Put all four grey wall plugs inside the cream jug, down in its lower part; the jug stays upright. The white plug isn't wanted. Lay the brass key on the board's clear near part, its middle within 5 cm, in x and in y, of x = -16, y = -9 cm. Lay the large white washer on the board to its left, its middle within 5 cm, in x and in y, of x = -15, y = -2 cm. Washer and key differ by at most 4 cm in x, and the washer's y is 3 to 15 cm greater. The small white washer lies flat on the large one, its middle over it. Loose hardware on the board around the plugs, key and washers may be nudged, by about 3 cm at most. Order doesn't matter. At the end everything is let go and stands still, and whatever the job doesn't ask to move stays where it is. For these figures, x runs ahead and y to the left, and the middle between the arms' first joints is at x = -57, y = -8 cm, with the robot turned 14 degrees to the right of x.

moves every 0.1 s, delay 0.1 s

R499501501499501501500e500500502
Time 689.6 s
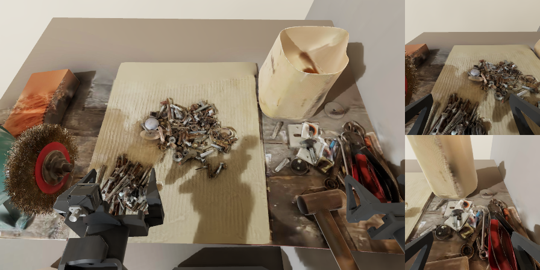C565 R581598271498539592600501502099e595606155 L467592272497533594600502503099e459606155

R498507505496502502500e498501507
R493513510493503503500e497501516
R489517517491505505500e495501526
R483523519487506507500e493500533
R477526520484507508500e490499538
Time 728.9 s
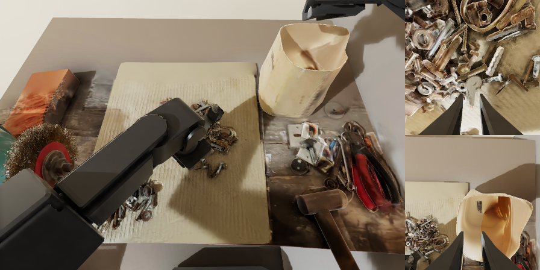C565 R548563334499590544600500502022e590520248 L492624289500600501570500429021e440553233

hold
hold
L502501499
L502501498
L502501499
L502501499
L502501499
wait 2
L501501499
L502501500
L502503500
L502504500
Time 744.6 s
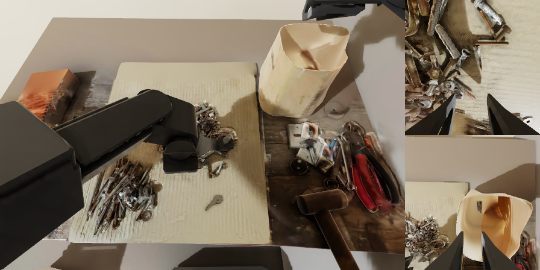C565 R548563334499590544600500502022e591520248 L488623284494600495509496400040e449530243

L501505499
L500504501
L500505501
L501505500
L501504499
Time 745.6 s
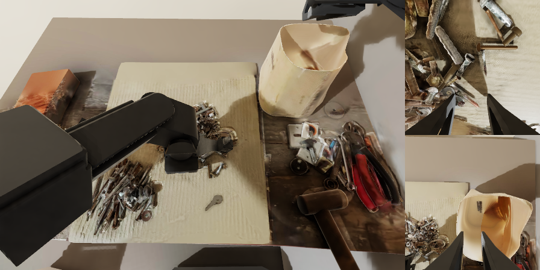C565 R548563334499590544600500502022e591520248 L489626285494600495508496400040e451532243

L500504497
L500504497
L500504497
L500504497
L500504497
L500504497
L500504497
L500504497
L500504497
L500504497
L500504497
L498503497
L496502497
L493503496
L491502496
L489502496
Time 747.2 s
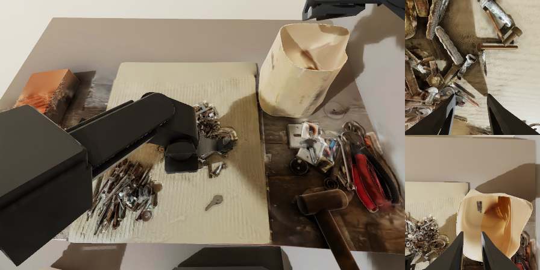C565 R548563334499590544600500502022e591520248 L489626285494600495508496400040e450532243

L486502496
L483502496
L481502495
L481502494
L483502493
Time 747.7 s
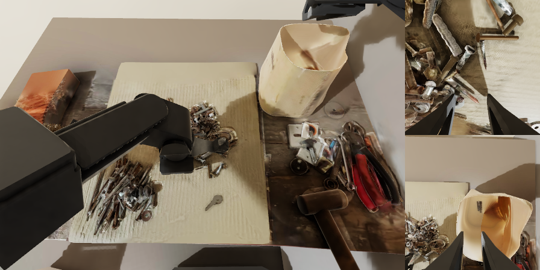C565 R548563334499590544600500502022e591520248 L486626285495600496508496400040e448531243

L484502492
L486502491
L486502490
L486502490
L487502490
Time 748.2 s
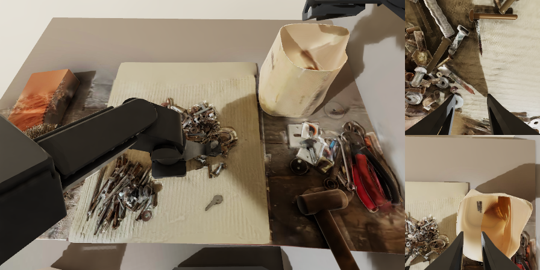C565 R548563334499590544600500502022e591520248 L482626283495600496509497400041e444531241

L487502490
L489502492
L491502493
L493498495
L493494495
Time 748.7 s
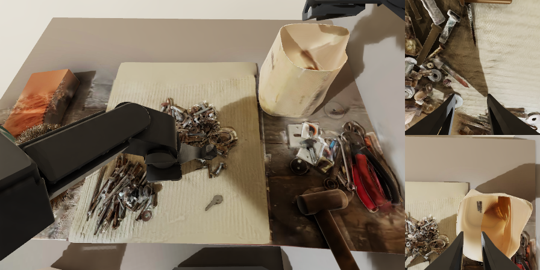C565 R548563334499590544600500502022e591520248 L480626281495600496509496400041e441530240

L494488500500495499500
L495483505502490496500
L497481510505487495500
L500477514506485494500
L505480510504491495500e486497493
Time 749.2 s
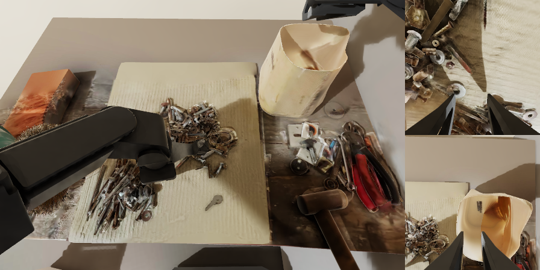C565 R548563334499590544600500502022e591520248 L477624281496600497524498403041e437530238

L505485506502498497500e491498496
L505490504501500497500
L501495501
L501494502
L501493503
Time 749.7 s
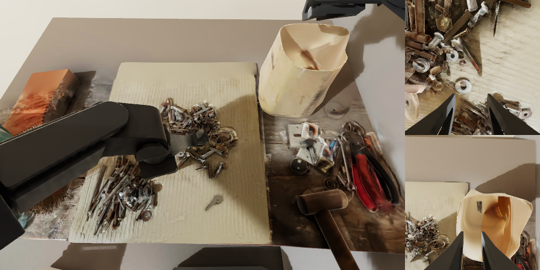C565 R548563334499590544600500502022e591520248 L478621283499600499528499404041e434530237

L501494503
L500495502
L500497501
L500497502
L500498502
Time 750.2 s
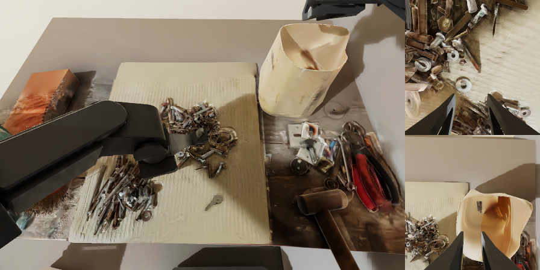C565 R548563334499590544600500502022e591520248 L478620283500600499528499404041e434529237

L501498502
L501498502
hold
hold
hold
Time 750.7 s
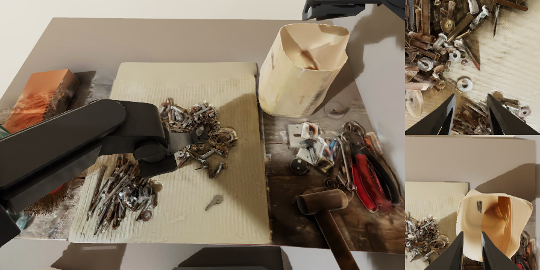C565 R548563334499590544600500502022e591520248 L478620283500600500528500404041e434529237

hold
L500501501500504500500
L500502501500509500500
L496503504501512501500
L497504504501514501500
L497505503500515501500
L496507502500515502500
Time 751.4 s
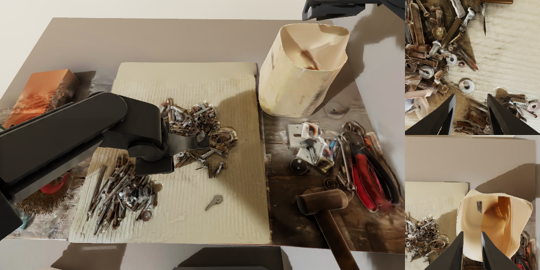C565 R548563334499590544600500502022e591520248 L478619284502600501508500400041e435528238

L496506503500514502495
L497506502499515502495
L497509503500513502495
L497512502500509502500e508507503
L497512499499507502500
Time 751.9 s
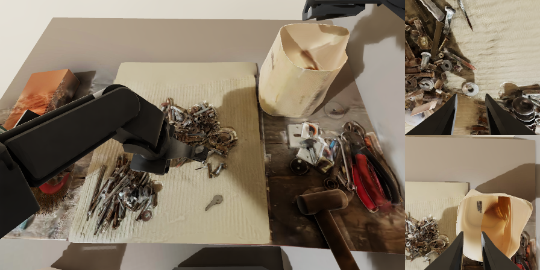C565 R548563334499590544600500502022e591520248 L477622285501600501482501402036e440527240

L500511498499503500500
L502511497
L501512497
L500512496
L500511496
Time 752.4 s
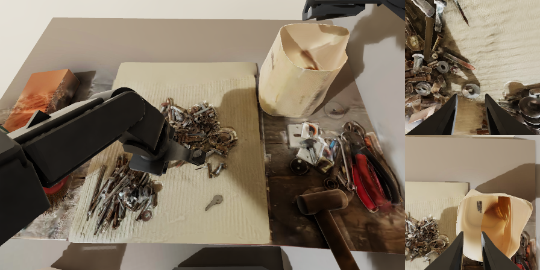C565 R548563334499590544600500502022e591520248 L476624286500600501477501403035e441529240

L500510497
L500511497
L500510496
L500508496
L499507496
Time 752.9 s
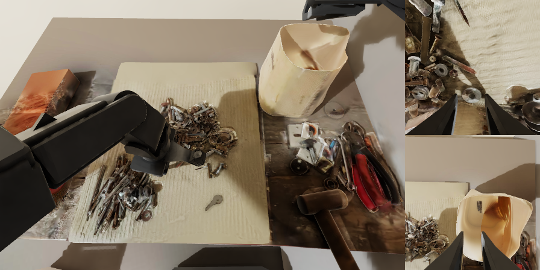C565 R548563334499590544600500502022e591520248 L477626286501600501477501403035e442530241

L499507496
L499507496
L499507496
L500506496
L500505496
L500505496
L500505496
L500505496
L500505496
L500505496
L500505496
L500505496
L500505496
L501502496
L502499496
L504499496
L504499496
L504502496
L504504496
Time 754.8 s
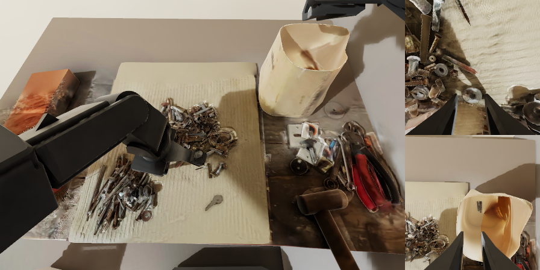C565 R548563334499590544600500502022e591520248 L476626286499600501477501403035e442530241

L503504496499501499495
L503503496499501499495
L503503495499501499495
L503503495498501499495
L502503495498501499495
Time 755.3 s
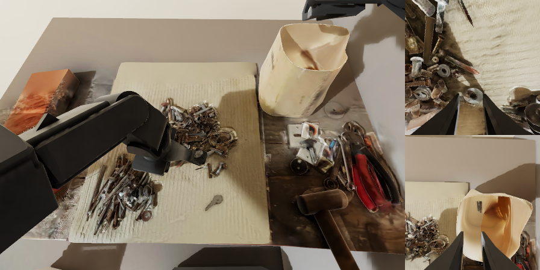C565 R548563334499590544600500502022e591520248 L477626286501600502477502403027e443530241

L502503495499501500495
L501503497500500500495
L500503497499500500495
L500503498499500500495
L501502498500500500508
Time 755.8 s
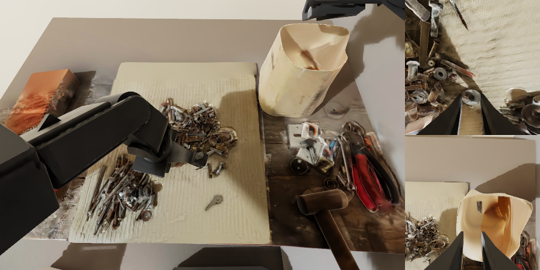C565 R548563334499590544600500502022e591520248 L477626286500600501476501403024e443530241

L501502497
L501502497
L500503498
L500503497
L500503498
L500503498
L500503498
L500503497
L500503497
L500503498
L500502498
L500503498
L500503498
L500503498
L500497497
L500492497
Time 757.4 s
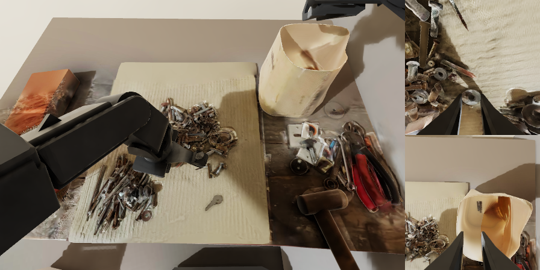C565 R548563334499590544600500502022e591520248 L477626286500600501476501403024e442530241

L500482498
L500473501
L500463499501496499500
L504456495502493499500
L509468482503491498500
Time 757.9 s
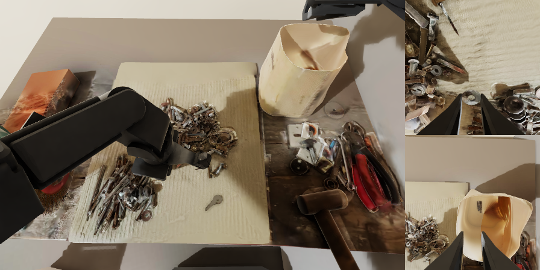C565 R548563334499590544600500502022e591520248 L478620282498600498481498402024e439528239

L514481472502488497500
L515489468500491497500
L516493466499491498500e479509486
L517492465500488498500e479511485
L517492467500490496500
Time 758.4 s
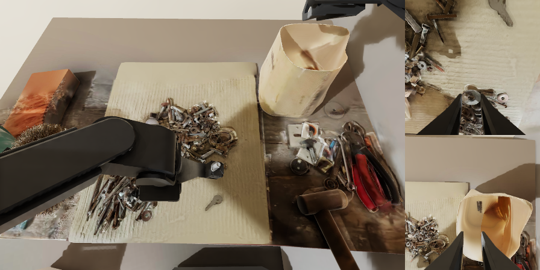C565 R548563334499590544600500502022e591520248 L483615270497600501504501400024e429527234

L513498471499493497500
L511503480500493497500
L508506482500494498500
L504504486500495499500
L503500491501496499500
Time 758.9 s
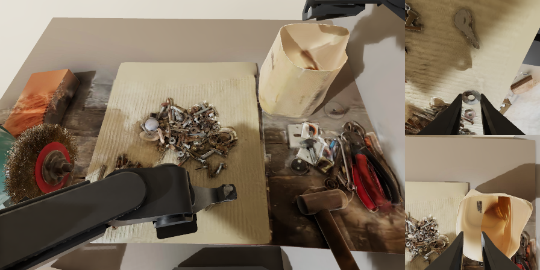C565 R548563334499590544600500502022e591520248 L489619257499600499518499402024e426534231

L501497497
L499498500
L498499504
L498501504
L498503504
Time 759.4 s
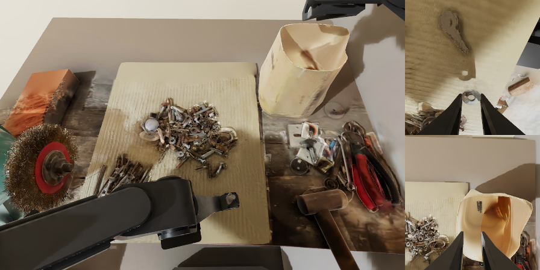C565 R548563334499590544600500502022e591520248 L490621254500600499520499402024e425536230

L497504505
L496503506
L498500506
L499497505
L500496505
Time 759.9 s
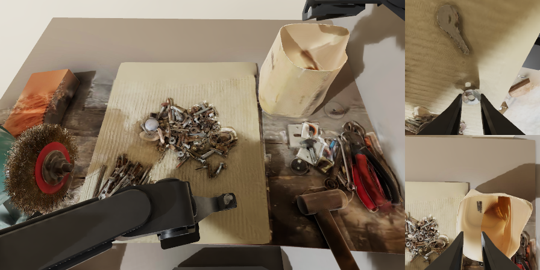C565 R548563334499590544600500502022e591520248 L490623254500600499521499402024e426537230

L499496505
L499496505
L499496505
L499496505
L499497504
L499497504
L499497504
L499498503
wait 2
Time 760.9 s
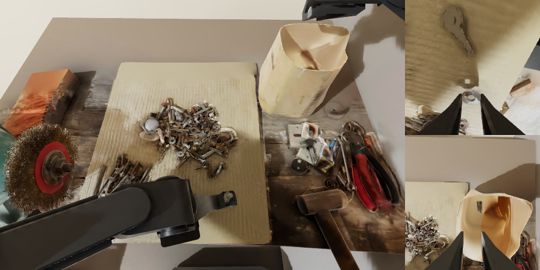C565 R548563334499590544600500502022e591520248 L490623255500600500521500402024e426537230

hold
L500504500
L500507500
L499509499
L501510497
L502509494
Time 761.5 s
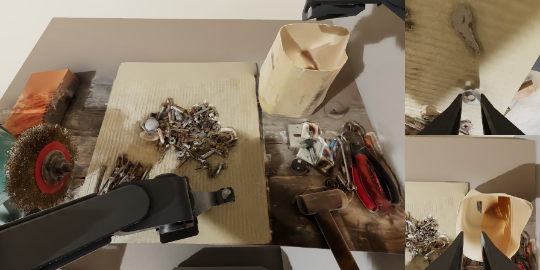C565 R548563334499590544600500502022e591520248 L489623257501600502522502403024e426537230

L502507493
L501505493498501500514
L501505494498500500510
L501504494498500500505
L501503494
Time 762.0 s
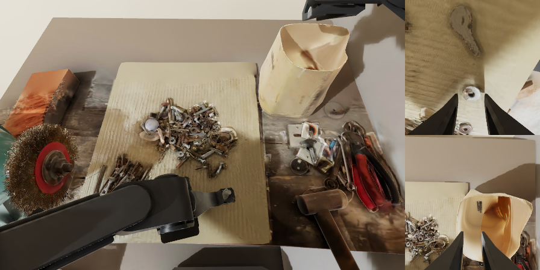C565 R548563334499590544600500502022e591520248 L489624257501600502522502402034e426537230

L501496495
L501490496
L501475500
L503462505
L500466523501500499506
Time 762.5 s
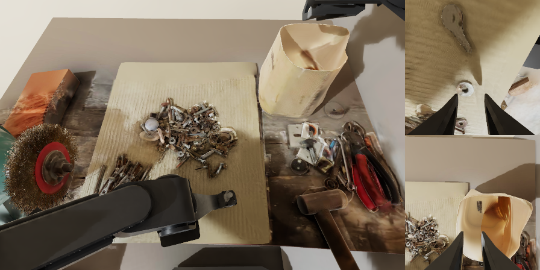C565 R548563334499590544600500502022e591520248 L489621255499600498522499402034e426536231

L500479535500500500506
L497489540499498502505
L499493543
L498494542500497500500
L497496539499496501500
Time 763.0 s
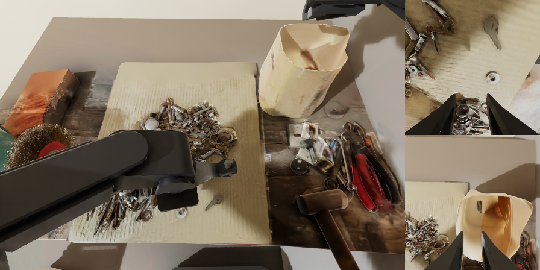C565 R548563334499590544600500502022e591520248 L488614269497600496519496402039e431530235

L499495531
L500500524
L500505517
L499507514
L500507511499499501500
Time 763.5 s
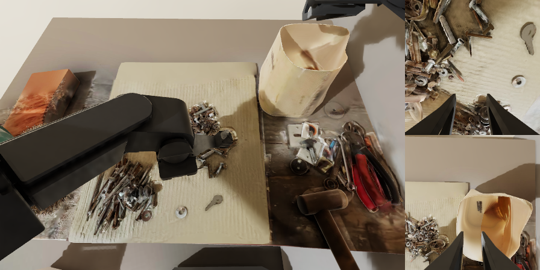C565 R548563334499590544600500502022e591520248 L488615281497600495521496402039e438530239

L500507508
L500508506
L499508504
L498508504
L499508504
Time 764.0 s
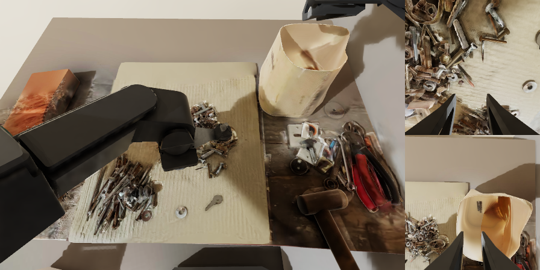C565 R548563334499590544600500502022e591520248 L488617285497600495522496403039e442531240

L500506503
L500504500
L499503499
L499502498
L500502498
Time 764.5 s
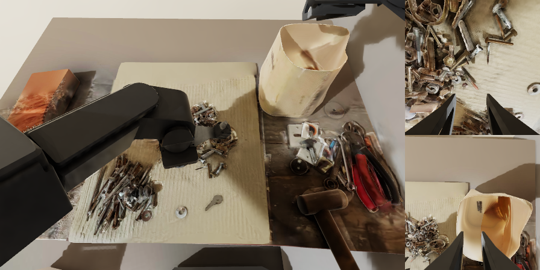C565 R548563334499590544600500502022e591520248 L488618286497600495522496403039e443531241

L499502498
L500502498
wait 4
L501506499
L501511498
L502512497
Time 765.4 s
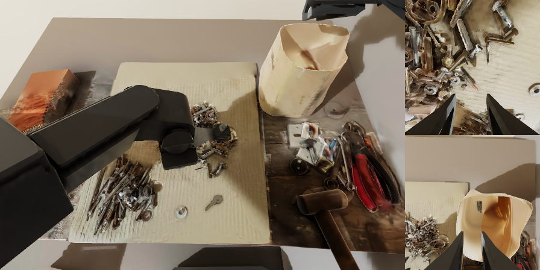C565 R548563334499590544600500502022e591520248 L488620285497600495522496403039e444532241

L501510498
L500507502
L500505502
L500505501
L500506501
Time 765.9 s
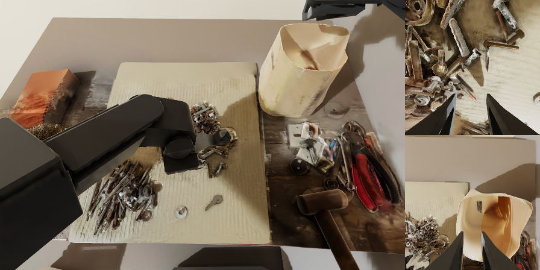C565 R548563334499590544600500502022e591520248 L488624285497600494522495403039e445535241

L500505501
L500505501
L500504501
L500504501
L500503501
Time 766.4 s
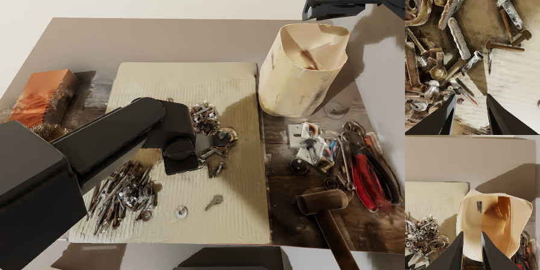C565 R548563334499590544600500502022e591520248 L488626285497600495522496403039e446536241

L500502500
L500502500
L500502499
L500502500
L500502499
L500502499
L500502499
L500502499
L500502499
L500502499
L500502499
L500502499
L498502499
L497502498
L494502498
L491502497
L490502496
L488502496
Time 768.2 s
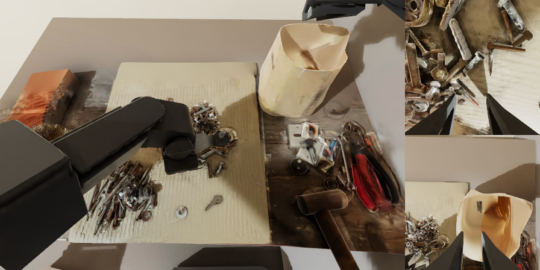C565 R548563334499590544600500502022e591520248 L488626285497600495521496402039e446536241

L485502494
L483502493
L484502492
L487502491
L489502490
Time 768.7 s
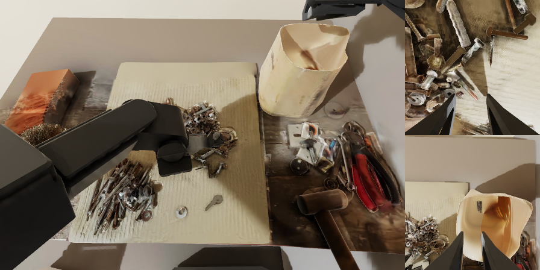C565 R548563334499590544600500502022e591520248 L485626284498600495522496403039e443535240

L489502489
L490502489
L490502489
L492502491
L494502493
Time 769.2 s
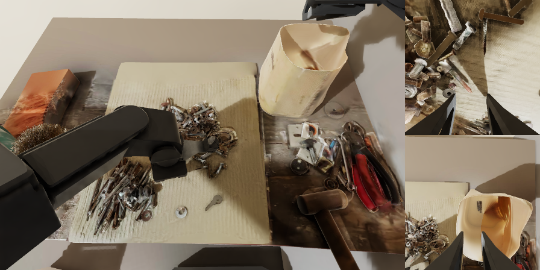C565 R548563334499590544600500502022e591520248 L482626282497600495522496403039e439535238

L495498495
L495494495
L496489502501500499496
L498485511503500497500
L499485515503500497495
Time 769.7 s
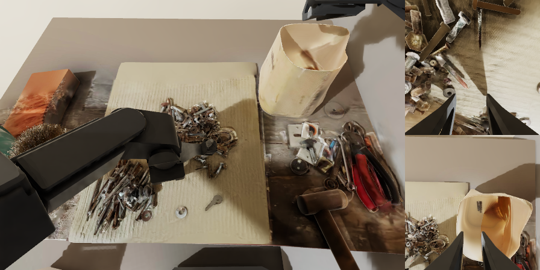C565 R548563334499590544600500502022e591520248 L481626280497600495522496402037e438535238

L499485517504500498495
L498486518504499499495
L500487515504499498495
L502486516504499498500e498497500
L503486514504500498500
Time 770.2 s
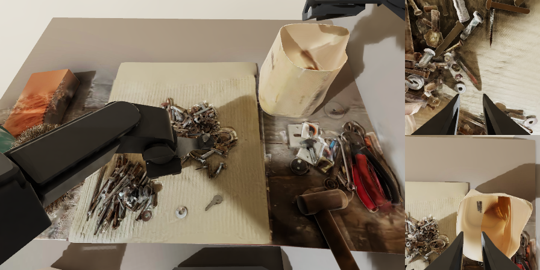C565 R548563334499590544600500502022e591520248 L480624284498600497521498402029e438534238

L504488511503499497500
L503493505
L502493505
L502493505
L502493505
L502494504
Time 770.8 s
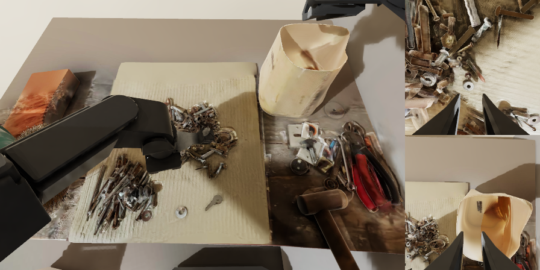C565 R548563334499590544600500502022e591520248 L481622286500600500522500402028e438534238

L501495504
L500496502
L500497502
L500497502
L500497502
hold
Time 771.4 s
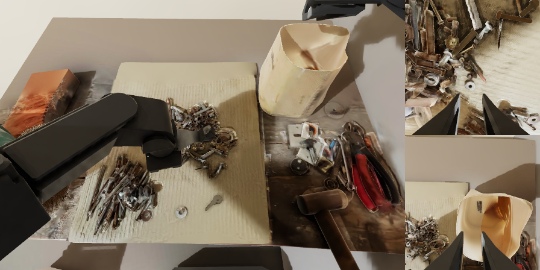C565 R548563334499590544600500502022e591520248 L481621287501600500522500402028e438533238

hold
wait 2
L501504499500500500495
L503508498500500500495
L501511498
L501513497
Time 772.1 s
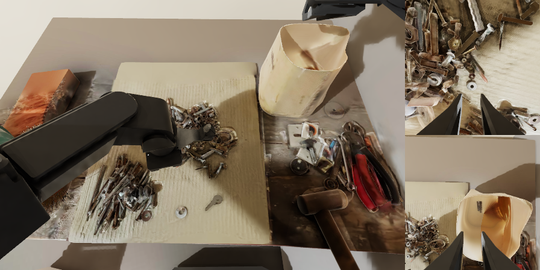C565 R548563334499590544600500502022e591520248 L481621287501600501522501402023e438533238

L501514496
L500514495
L500513496
L499512496
L500511496
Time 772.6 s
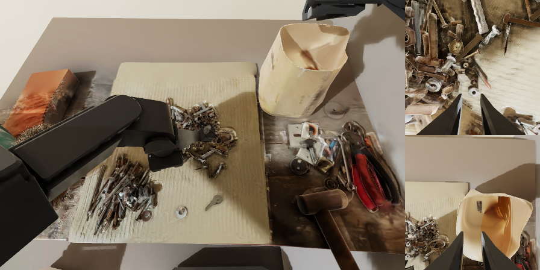C565 R548563334499590544600500502022e591520248 L482624288502600502522501403023e439535238

L500511496
L500511495
L500510494
L500509495
L500508495
